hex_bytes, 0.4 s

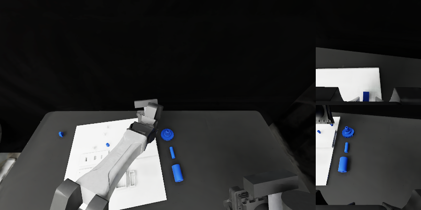R 218 456 41, -12 72 68, 99 1 17, 49. L -40 586 365, -11 65 75, 99 0 15, 30. Camera 621, 1 76 65, 100 -2 0

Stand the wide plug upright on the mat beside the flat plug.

8008008008008008005627F180580E800800800982
